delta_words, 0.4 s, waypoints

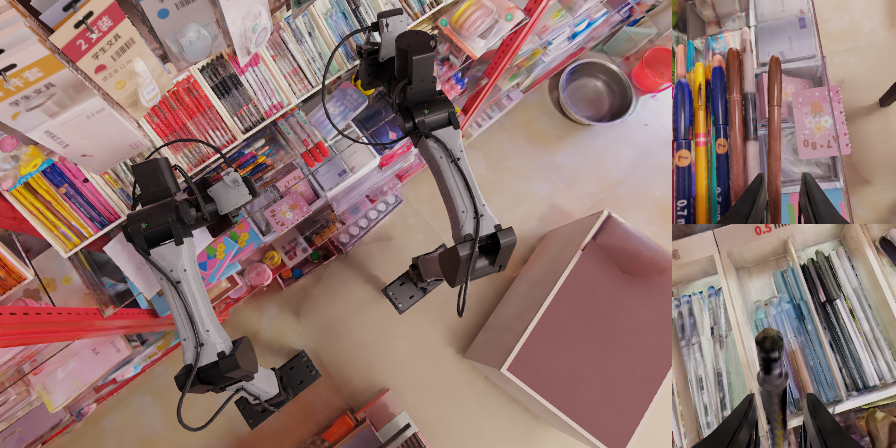R 60 697 519, -43 39 81, 90 17 40, 24. L -192 768 227, 45 77 45, 51 19 -84, 18. Camera 802, 0 98 22, 100 0 0

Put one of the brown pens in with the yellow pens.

R right 2 up 12 near 2 tipaway 0 close 24 L left 2 down 15 away 5 tipnear 2 close 1
